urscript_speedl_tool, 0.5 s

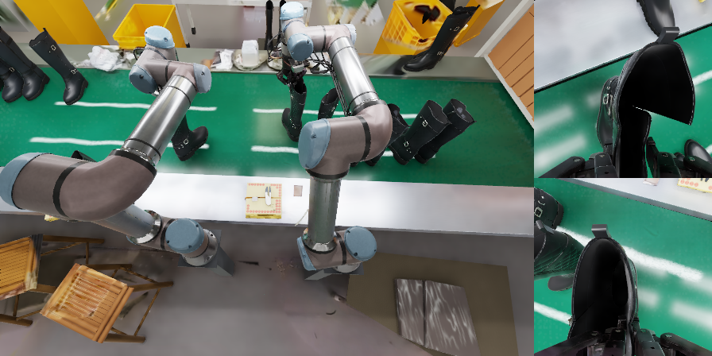R 114 682 846, 10 99 4, -97 10 -24, 7. L -376 677 713, -19 98 11, -88 -22 42, 36. Camera 1007, 0 88 48, 100 -1 0

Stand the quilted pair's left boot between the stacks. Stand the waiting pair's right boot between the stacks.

speedl(in_tool([0.073, 0.161, -0.017, 0.01, 0.02, 0.12]), a=5) # right
rq_move(254) # right
speedl(in_tool([0.255, 0.044, 0.014, 0.00, 0.06, -0.31]), a=5) # left
rq_move(255) # left
